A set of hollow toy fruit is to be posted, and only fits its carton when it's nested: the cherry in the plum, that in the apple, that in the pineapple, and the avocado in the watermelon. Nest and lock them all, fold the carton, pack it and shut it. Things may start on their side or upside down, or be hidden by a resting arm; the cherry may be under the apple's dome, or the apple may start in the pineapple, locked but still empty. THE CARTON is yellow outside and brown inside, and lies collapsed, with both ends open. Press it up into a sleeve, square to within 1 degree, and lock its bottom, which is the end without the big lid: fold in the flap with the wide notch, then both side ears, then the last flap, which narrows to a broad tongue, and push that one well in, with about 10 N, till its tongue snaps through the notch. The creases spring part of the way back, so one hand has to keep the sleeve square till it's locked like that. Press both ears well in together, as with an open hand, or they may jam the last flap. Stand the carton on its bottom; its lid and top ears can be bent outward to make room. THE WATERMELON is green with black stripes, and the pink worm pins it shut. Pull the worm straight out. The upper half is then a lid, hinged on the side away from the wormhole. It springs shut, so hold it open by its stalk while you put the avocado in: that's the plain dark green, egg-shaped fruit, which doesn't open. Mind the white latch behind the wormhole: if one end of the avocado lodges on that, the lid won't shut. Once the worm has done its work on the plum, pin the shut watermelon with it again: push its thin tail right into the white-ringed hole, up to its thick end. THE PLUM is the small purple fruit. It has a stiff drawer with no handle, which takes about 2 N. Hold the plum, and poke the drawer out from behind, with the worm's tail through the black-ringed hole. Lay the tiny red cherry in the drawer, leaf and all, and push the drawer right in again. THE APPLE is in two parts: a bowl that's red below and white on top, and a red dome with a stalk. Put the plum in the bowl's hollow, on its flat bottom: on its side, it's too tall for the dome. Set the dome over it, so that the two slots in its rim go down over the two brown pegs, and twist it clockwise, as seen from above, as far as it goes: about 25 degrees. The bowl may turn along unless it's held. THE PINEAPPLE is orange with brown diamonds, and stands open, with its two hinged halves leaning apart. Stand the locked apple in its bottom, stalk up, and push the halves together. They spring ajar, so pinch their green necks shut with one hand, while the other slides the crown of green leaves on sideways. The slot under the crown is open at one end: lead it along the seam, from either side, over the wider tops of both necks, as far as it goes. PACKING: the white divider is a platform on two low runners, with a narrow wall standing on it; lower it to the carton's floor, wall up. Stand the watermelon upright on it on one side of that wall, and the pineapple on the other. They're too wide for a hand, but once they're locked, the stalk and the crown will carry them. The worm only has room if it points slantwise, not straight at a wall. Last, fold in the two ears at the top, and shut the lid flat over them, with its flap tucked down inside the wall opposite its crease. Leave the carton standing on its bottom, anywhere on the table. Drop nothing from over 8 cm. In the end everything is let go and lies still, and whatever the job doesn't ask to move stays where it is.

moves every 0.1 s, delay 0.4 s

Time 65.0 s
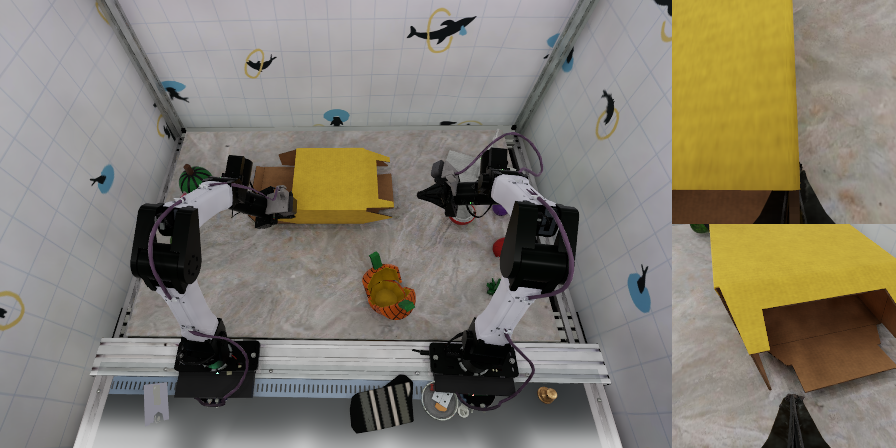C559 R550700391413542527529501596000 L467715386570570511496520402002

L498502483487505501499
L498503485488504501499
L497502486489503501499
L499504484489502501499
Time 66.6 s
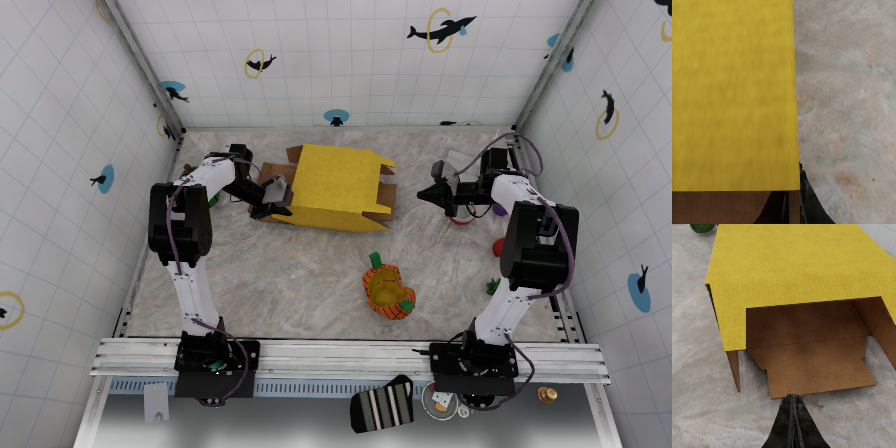C559 R550700391413542526529501596000 L465717388570571492484505401002

hold
hold
hold
hold
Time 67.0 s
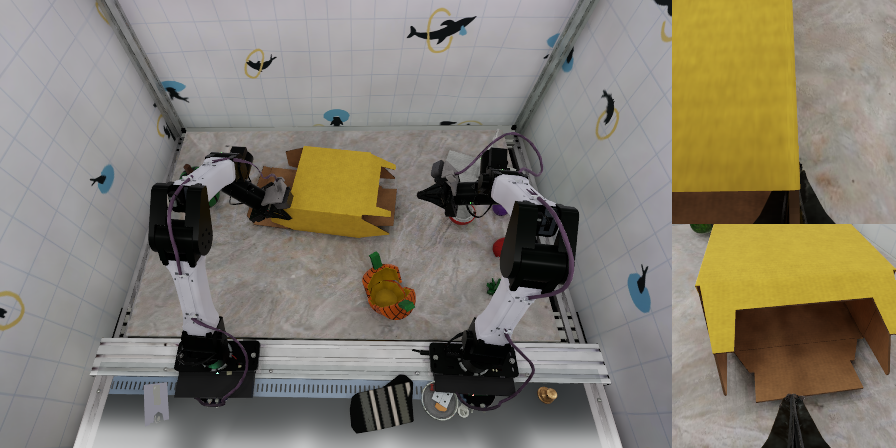C559 R550700391413542526529501596000 L465717385570571488483500401002

R486497504500502500500
R472493508500504500500
R470493509500504500500
R468487507502504500500
R468480508505504500500
R473481505505504500500
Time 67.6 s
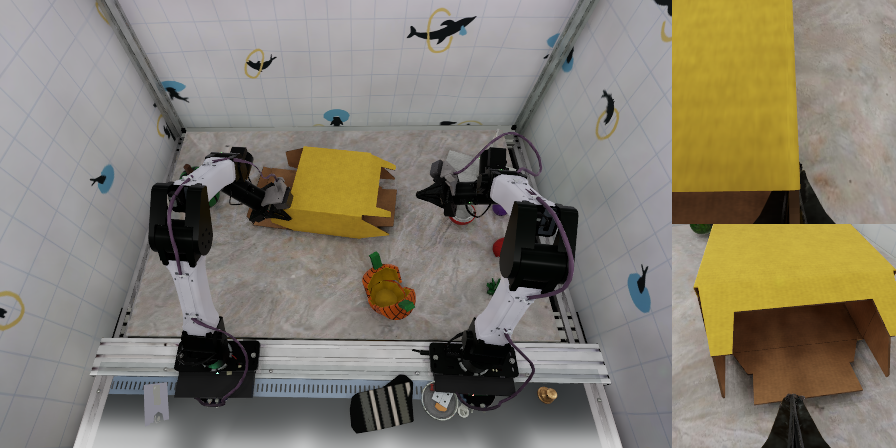C559 R548701391413542526529502596000 L465717385570571488483499401002

R474484505506503501500
R478488506506504501500
R482494507505504500500
R483496507505503500500
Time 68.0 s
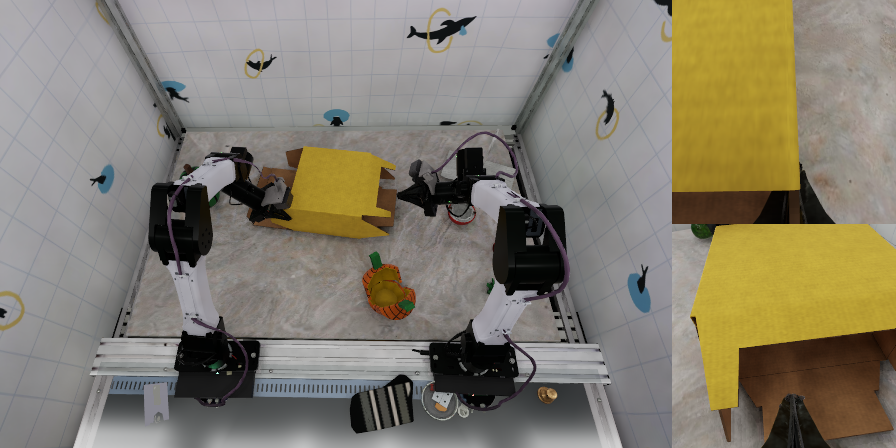C559 R536701392413543524528504596000 L465717385570571488483499401002

R486499508506503500500
R488505507505503501500
R489512507503503500500
R490516507502504500500
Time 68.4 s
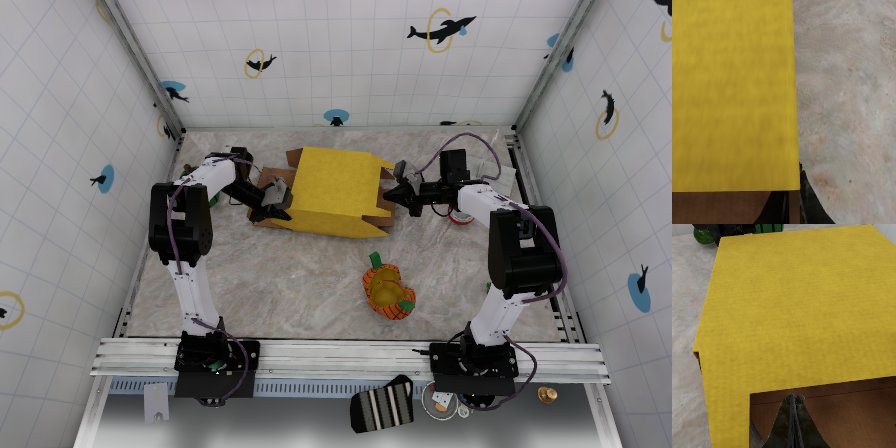C559 R527701392412542524528503596000 L465717385570571488483499401002

R491518508502504500500
R491518507501504500500
R488519506500504499500
R485521505498504498500 L501498500
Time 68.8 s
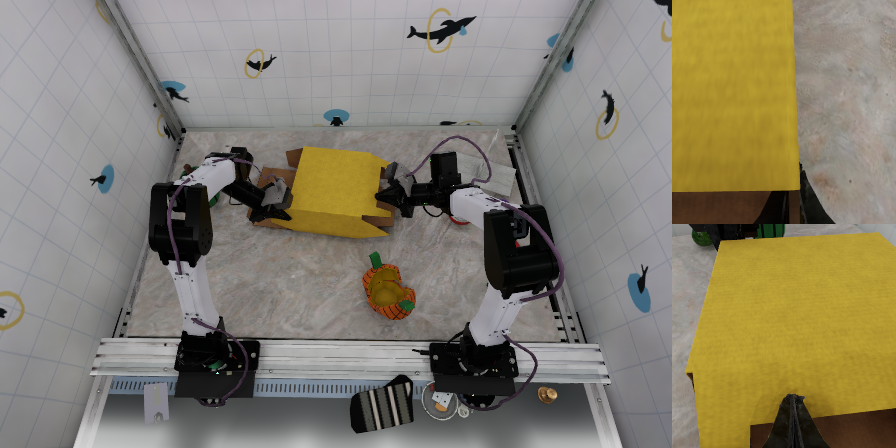C559 R523703392412541524527501596000 L465717385570571488483499401002

R481518498498500498500 L502497501
R478516492498496498500 L502497501
R497513488498496498500 L503497501
R516511486498497499500 L503497501
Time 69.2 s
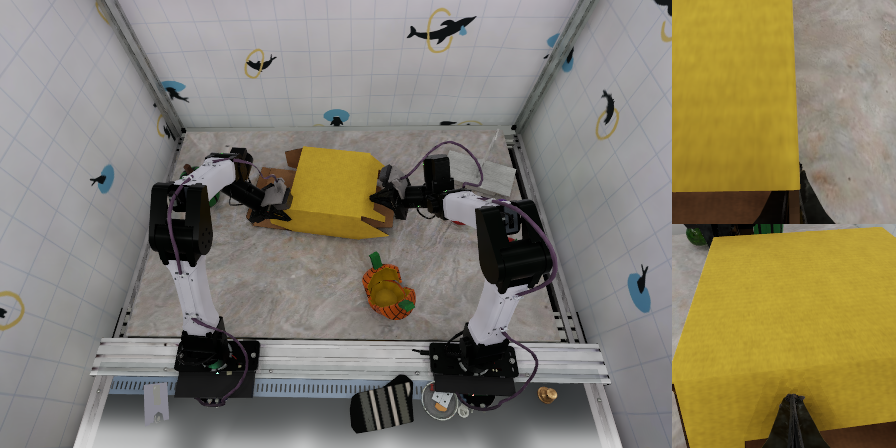C559 R519706393412540525528500596000 L464718384569571487484498401002

R517511486497497499500 L503497501
R529508487498498500500 L503497501
R538500492 L502498502
R532497494502500501500 L500498502
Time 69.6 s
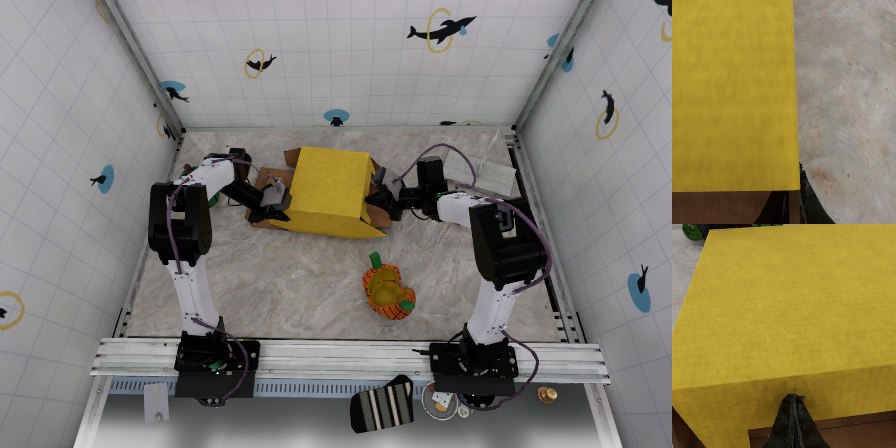C559 R517708393412541525527499596000 L464718384569571488484498401002

R530498485 L499499502
R529499475503498501500 L499499502
R523496476503498502500 L499499502
R524494476504499502500 L499499502
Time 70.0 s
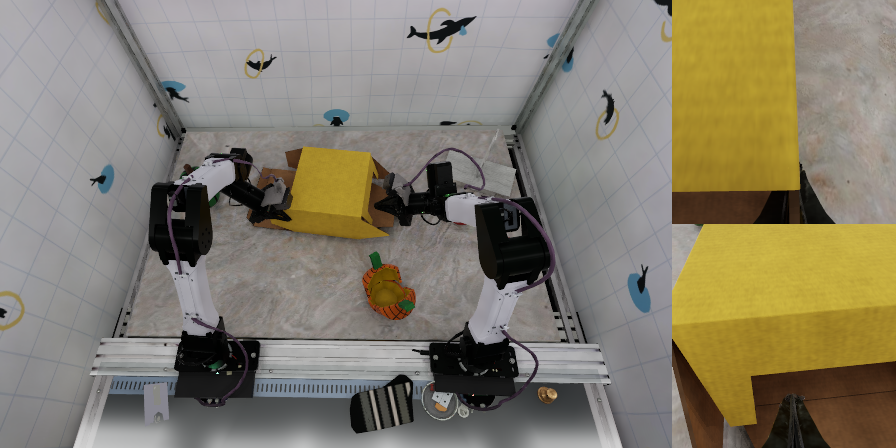C559 R525712391413543524527502596000 L465717384570570487484498401002

R520495476504498502500 L499499502
R518497474503498502500 L499499502
R516496477503498502500 L499499502
R513495481503499502500 L499499502
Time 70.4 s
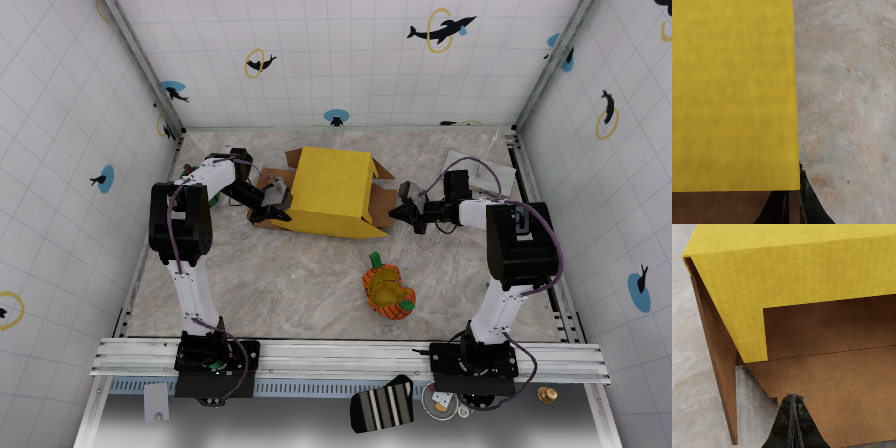C559 R534715386413544524528503596000 L465717384570570487484498401002

R511494484503499502500 L499499502
R510493486502500502500 L499499502
R509493488502500503500 L499499502
R508493488501500503500 L499499502
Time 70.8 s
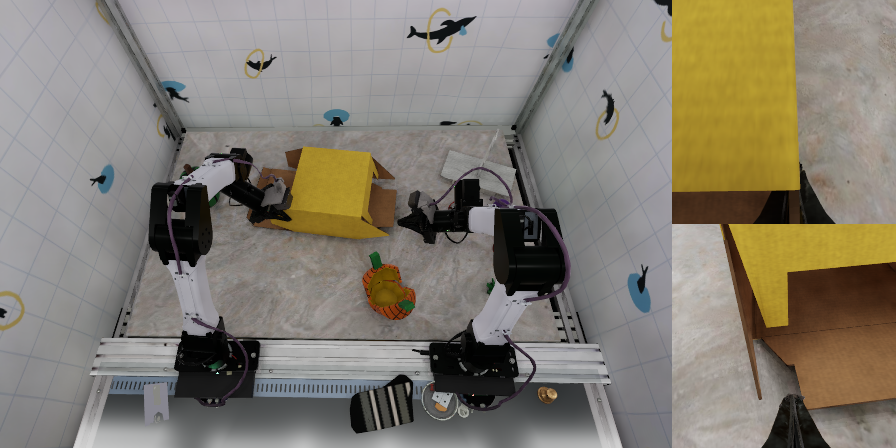C559 R539717381413544524528503596000 L465717384570570487484498401002

R508493489501501503500 L499499502
R508493489 L499499502
R506492490 L500499502
R504491493 L500499502
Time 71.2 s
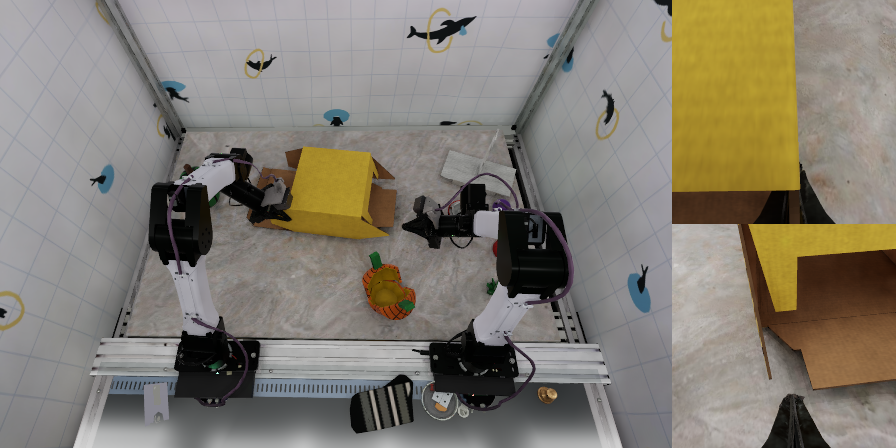C559 R542718378413544525528501596000 L465717384570570487484498401002

R502491494
R502490494
R502490495
R502491495
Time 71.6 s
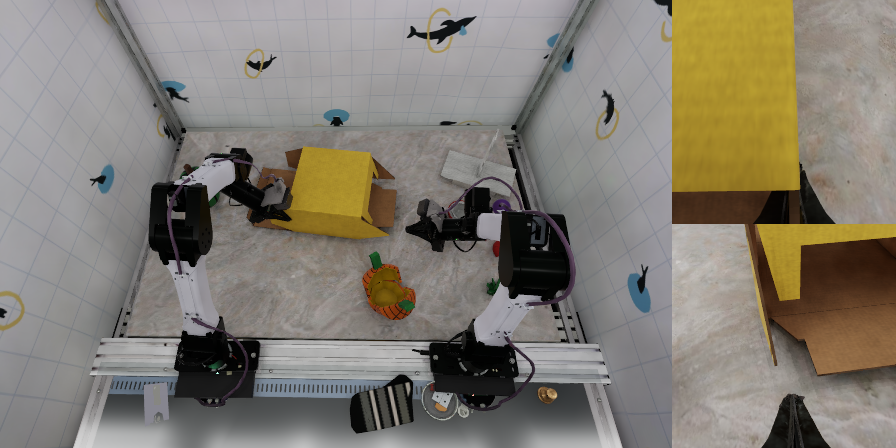C559 R544719376414544525529502596000 L465717384570570487484498401002

R501492496
R500496497
R500498498
hold
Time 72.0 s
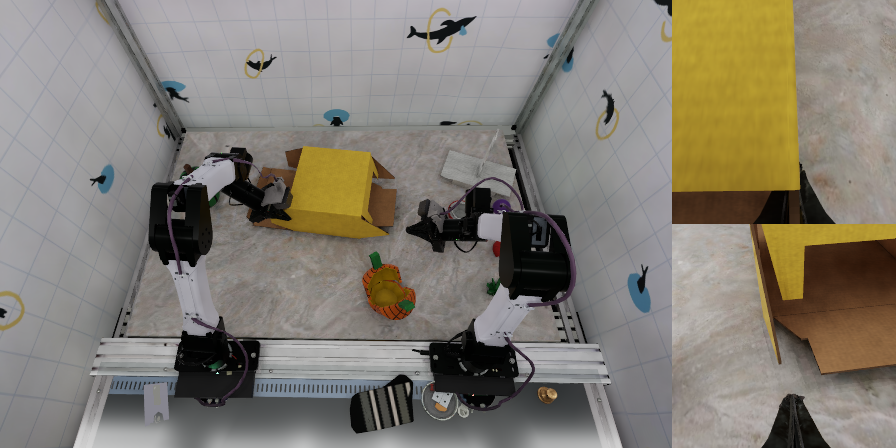C559 R544718376413543525529501596000 L465717385570570488484499401002

hold
hold
hold
R493508492
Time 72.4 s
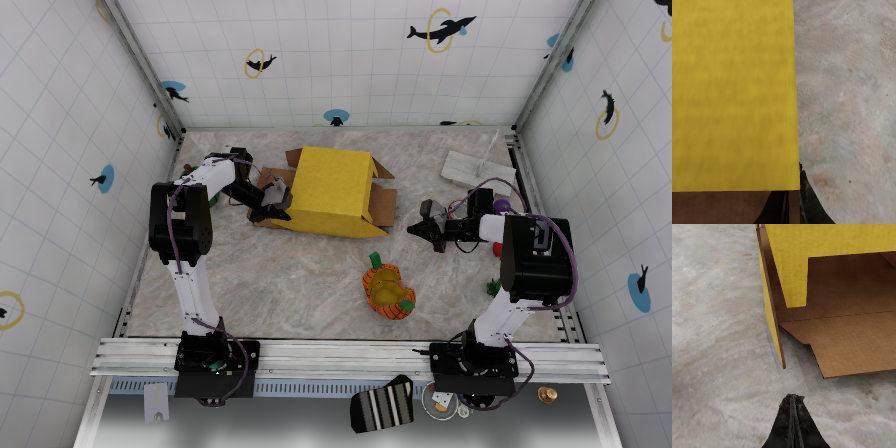C559 R544717375413541526529501596000 L465717385570570488484499401002

R486516484
R481522478501501499500
R478521483503502499500
R479514500506506498500
R479508515508509497500
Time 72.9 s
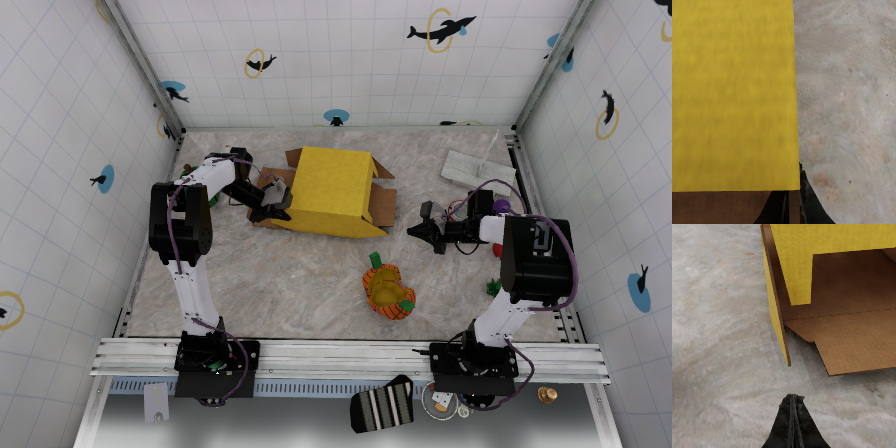C559 R544718372412541525529503596000 L465717385570570488484499401002

R478501525508508497500
R476499527506507498500
R477503524503504498500
R477507520500502498500
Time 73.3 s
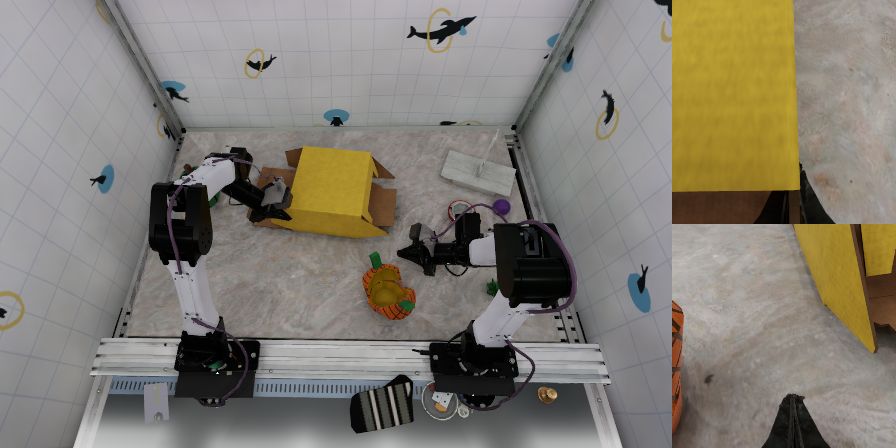C559 R538725361411541522527508596000 L465717385570570488484499401002

R485505528501503498500
R491501537503504498500
R497501543504505498500
R498502543503505498500
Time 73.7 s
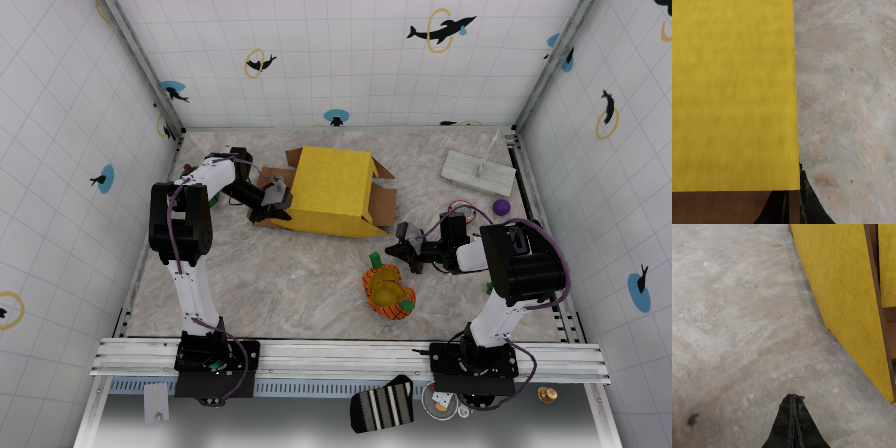C559 R529726364412542523528505596000 L465717385570570488484499401002

R498505540502505498500
R497506538500505498500
R494507537499505498500
R491507537499505498500
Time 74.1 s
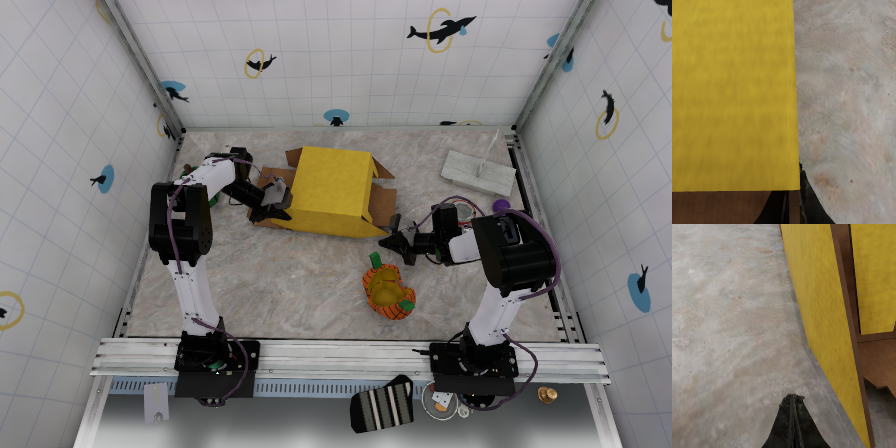C559 R526726371412541523527504596000 L465717385570570488484499401002

R486506535500505498500 L500500498
R483506533501506497500 L500500497
R477504530502505497500 L500499496
R474502530504505498500 L502498494
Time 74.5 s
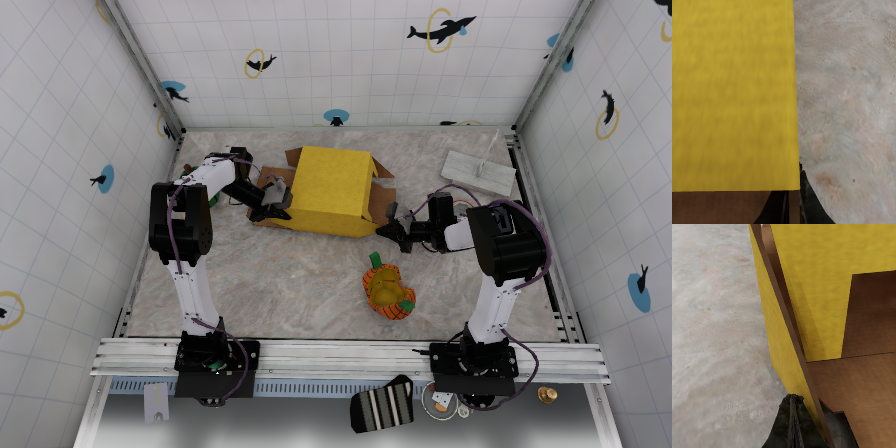C559 R524725380412540524528503596000 L465717385570570488484499401002

R472503522504502498500 L503498494
R470505515503499498500 L504498493
R487498517505500498500 L505498493499502498499
R506492521506501498500 L505498493
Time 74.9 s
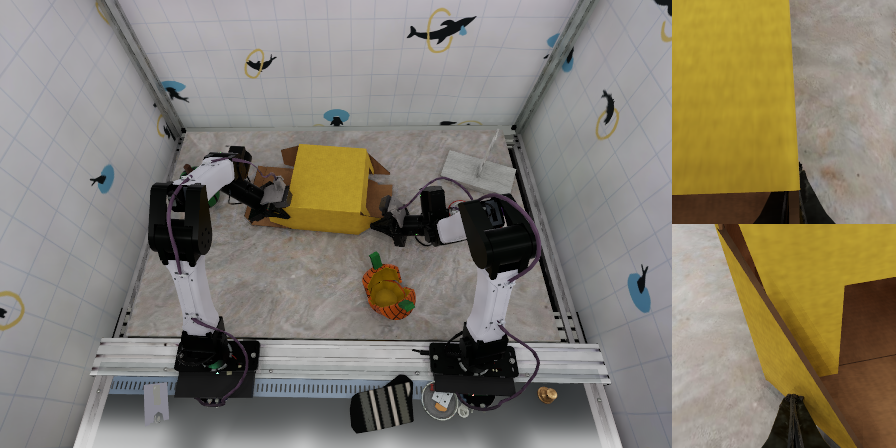C559 R520727384412542523528507596000 L464718386569572490486499401002

R522489525506503499500 L504498494
R530486526507502499500 L504498494
R536484529508502499500 L502499495
R536483529509501499500 L500499496
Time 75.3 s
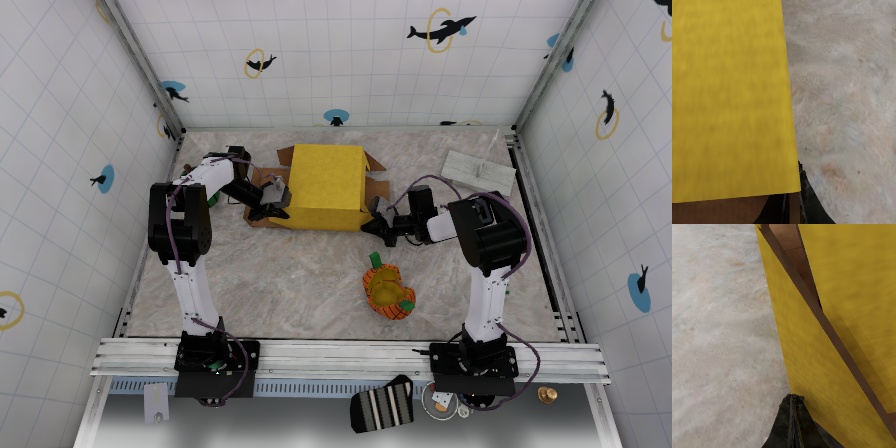C559 R514729383412543518525510596000 L463718386569572490486500401002

R536483528508500499500 L499500497
R536485526507500499500 L498501499
R533487527507500500500 L498502501
R527491524505499500500 L498502502
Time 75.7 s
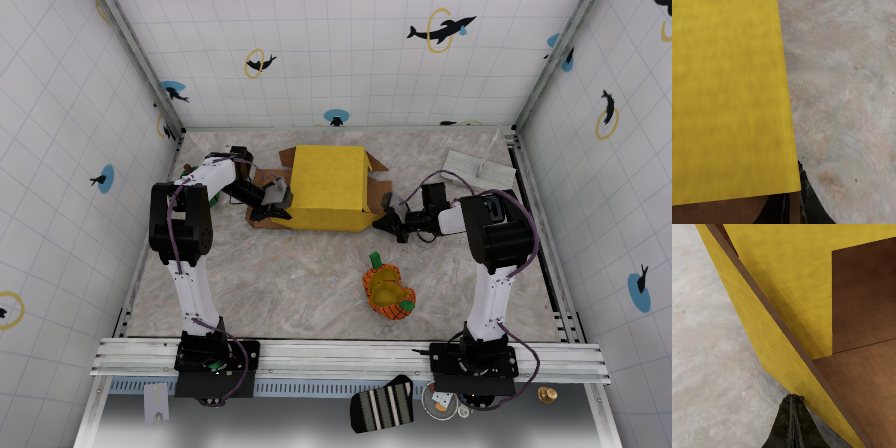C559 R524728387412544519527512596000 L465717385570571489484500401003

R520498518 L498502504
R514504514500499500500 L498502504
R510509512 L498502504
R508509511499500500500 L498502504
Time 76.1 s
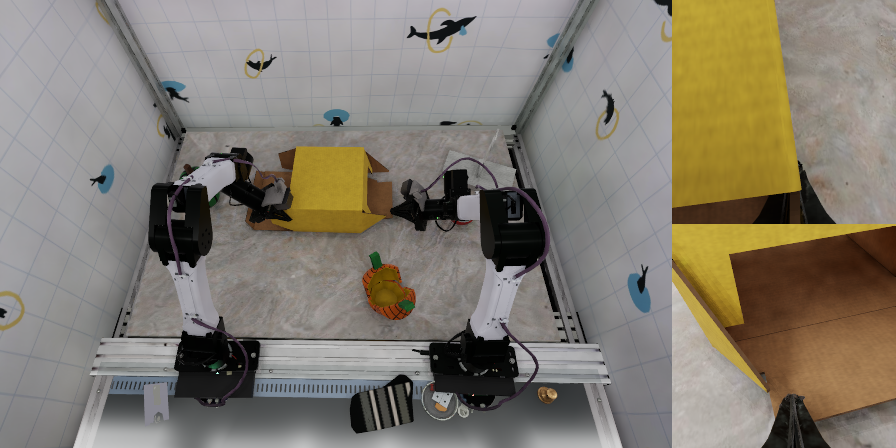C559 R537722395413542525530505595000 L465717384570570487483499401003

R507507513 L498502504
R506507512 L498502504
R506507512500500499500 L499502504
R506508512500501499500 L499502503
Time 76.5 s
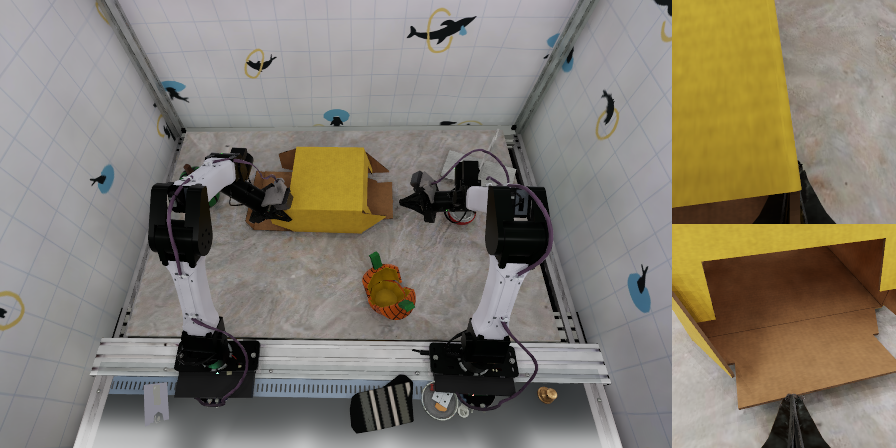C559 R542720399413542526529503596000 L465717384570570487483499402003

R506508512 L499502503
R505508511 L499502502
R503509510 L499501502
R501510507
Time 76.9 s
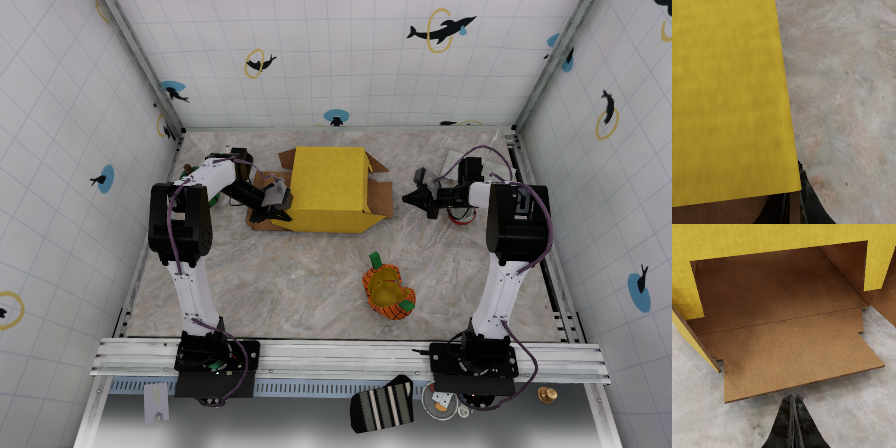C559 R544719402413541527530501595000 L465717384570570487484499401003

R501510506
R501510506
R501510506
R500508505
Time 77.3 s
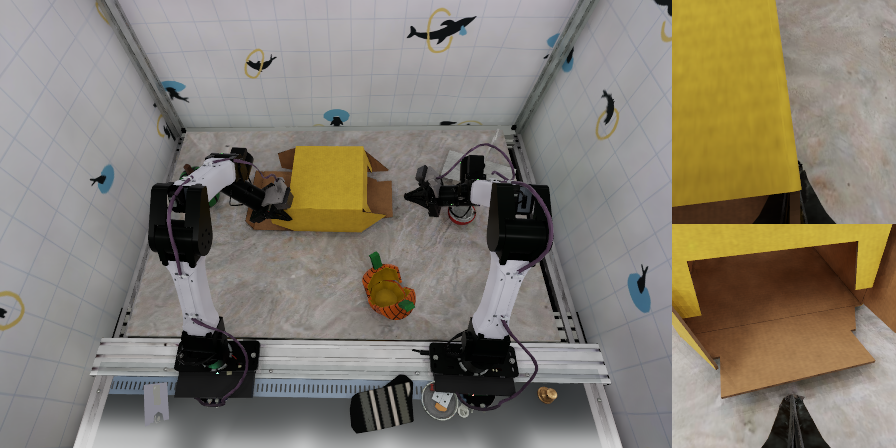C559 R545719403413541528530500595000 L465717384570570488484499401003

R500504503
R500501503
R500500502
hold
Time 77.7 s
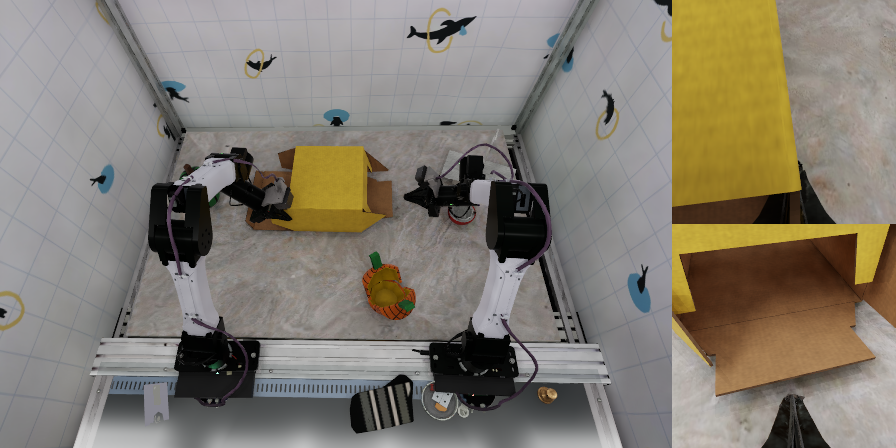C559 R545721404413542527530501595000 L465717384570570488484498401003

hold
hold
R499501489502500500500 L500501503496507501498
R498501478503500500500 L500500505492513502498
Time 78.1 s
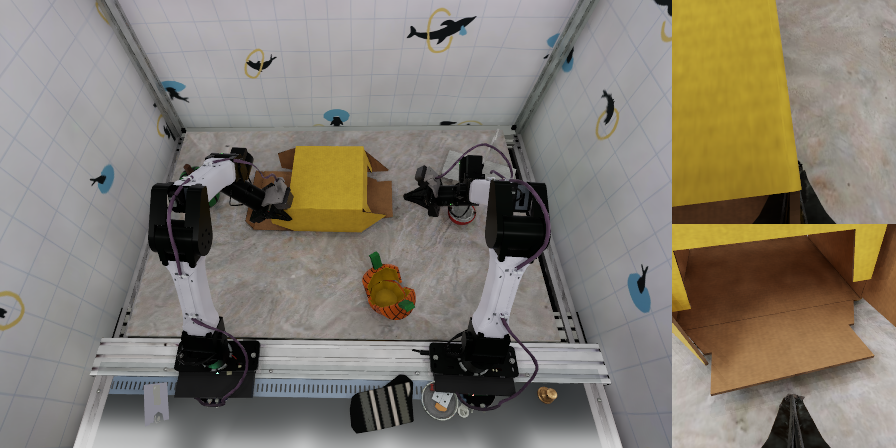C559 R545721404413542527530501595000 L465717384570570488484498401003

R497502465 L500501503492512501498
R497494462505500500500 L500503491492509501498
R497485466509500499500 L499503481491506501498
R497484468510500499500 L500502484492504501498
R496487469508501499500 L500503487493503501498
R496490470507502500500 L500503488493502501498
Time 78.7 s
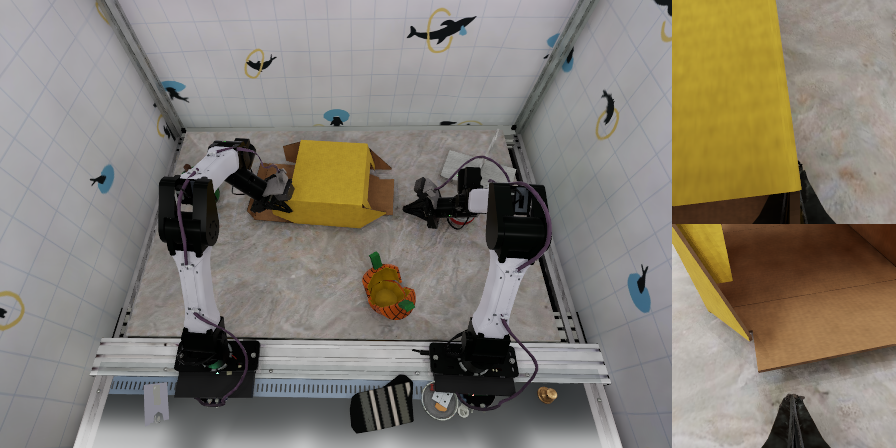C559 R545726395413543524530507595000 L465716390569571483478498402003

R492491477507502500500 L500504489494502501498
R489492484506502499500 L500503491495501501498
R484493490506502499500 L500502494496500500498
R480494491505501499500 L501501496
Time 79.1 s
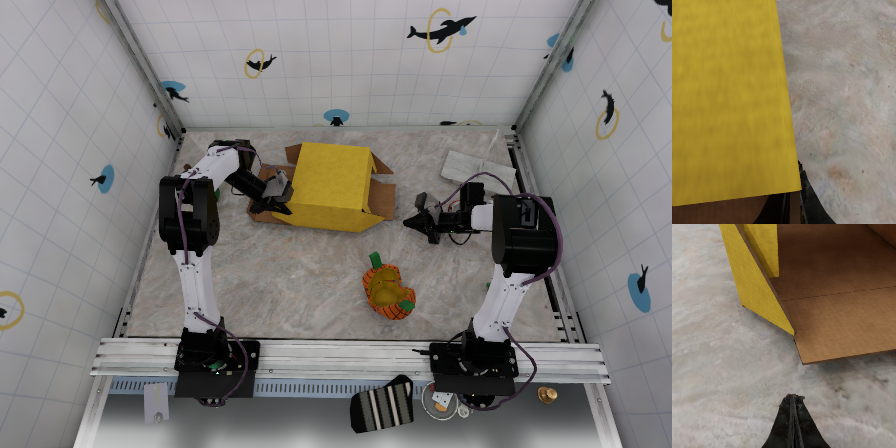C559 R544725384413542526530505595000 L465716388568570480475497403003

R480496492504502499500 L501501498
R482495496504502499500
R487493499505502499500
R489491503505503499500
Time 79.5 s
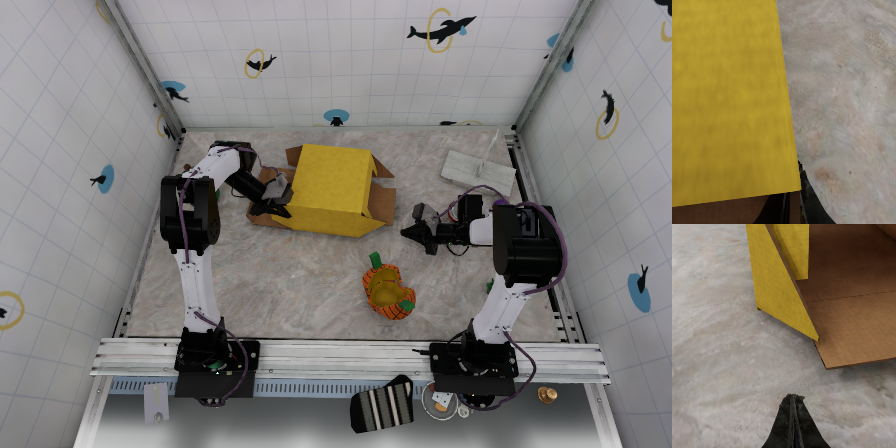C559 R541725377413542527531504595000 L465717386568570477474493404003

R490491505505503499500
R489492504505502499500
R490492503505501499500
R491493502504501499500
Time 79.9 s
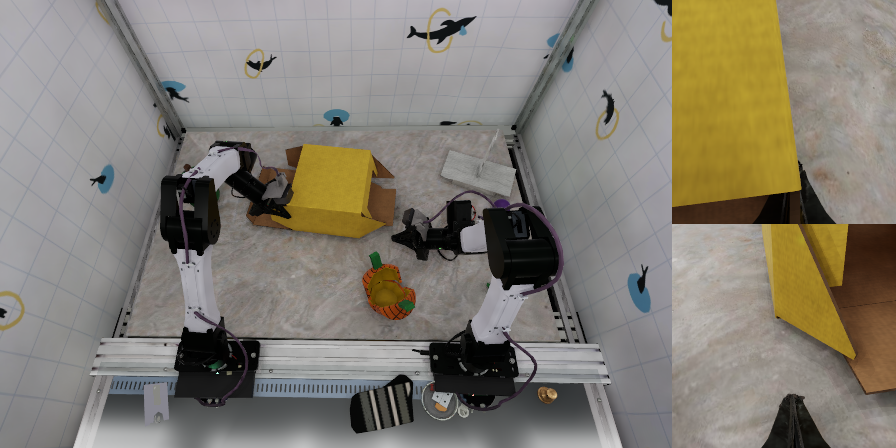C559 R535727374413542525530505595000 L465717386568570476474492404003

R491494501504501499500
R490495501504500500500
R493495502504501500500
R496496502504501500500
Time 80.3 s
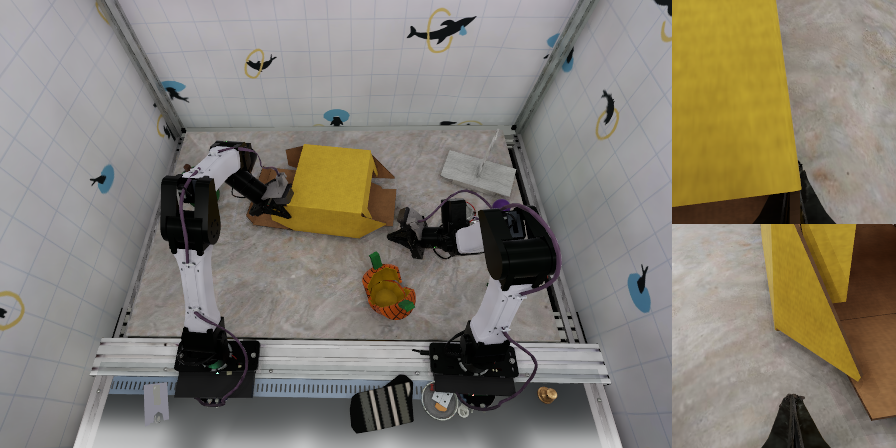C559 R532727375413542525530505595000 L465717386568570476474492404003

R498497502503502499500
R499497501503502499500
R499498501503501499500
R499497501503501499500
